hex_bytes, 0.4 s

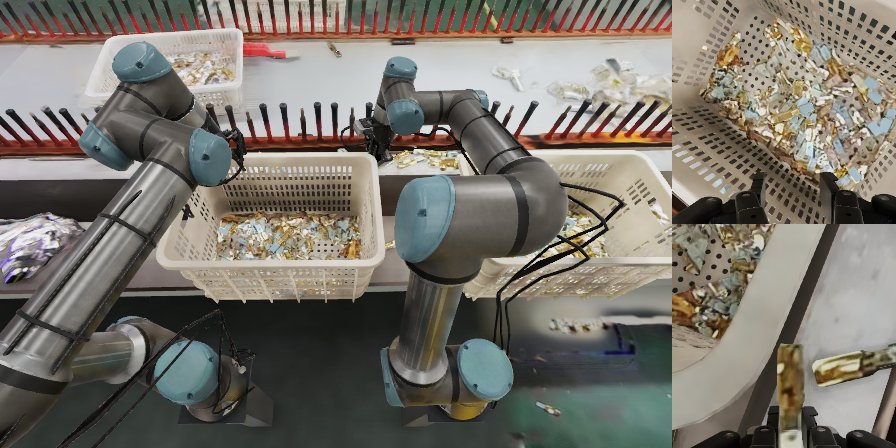R 108 780 739, -14 99 -6, -39 0 92, 19. L -243 606 554, 20 97 14, -80 25 -54, 45. Camera 977, 0 83 56, 100 0 0

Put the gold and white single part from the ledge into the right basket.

7A57E26BA7887D88E7FFE7FE8018048008008007CC
